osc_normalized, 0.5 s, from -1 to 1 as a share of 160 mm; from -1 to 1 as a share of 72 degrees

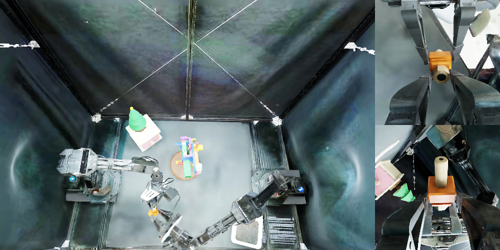R -156 148 148, 57 81 -12, -60 52 61, 35. L -125 159 170, -68 4 -73, -62 51 60, 21. Camera -217 19 1256, 44 -1 -90, 1 -100 2

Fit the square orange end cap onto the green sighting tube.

[-0.087, -0.136, 0.033, 0.007, 0.003, -0.007, 1.00, 0.011, -0.008, 0.008, 0.004, 0.007, 0.004, -0.22]
